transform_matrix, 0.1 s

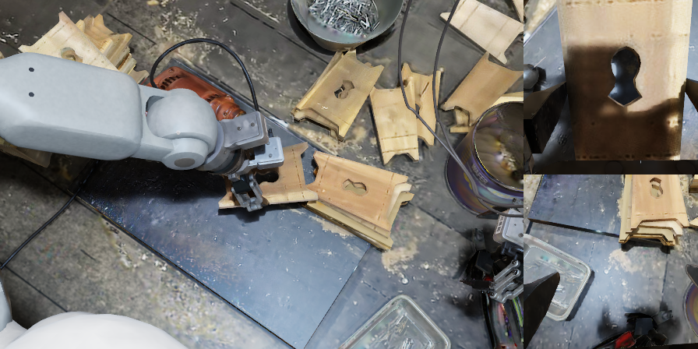R 441 -141 242, -14 52 -84, 97 26 0, 100. L 390 193 120, 25 -26 -93, -71 -70 0, 90. Camera 114 5 1186, 25 17 -95, 57 -82 0
right matrix: -0.222 0.965 -0.140 0.441 0.812 0.262 0.521 -0.141 0.540 0.002 -0.842 0.242; gripper: 0.100
left matrix: 0.655 -0.712 0.255 0.390 -0.664 -0.702 -0.256 0.193 0.361 -0.001 -0.932 0.120; gripper: 0.090

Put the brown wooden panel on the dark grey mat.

right matrix: -0.222 0.965 -0.139 0.441 0.812 0.261 0.521 -0.140 0.539 0.003 -0.842 0.242; gripper: 0.101
left matrix: 0.734 -0.611 0.297 0.378 -0.567 -0.792 -0.226 0.211 0.373 -0.003 -0.928 0.122; gripper: 0.069
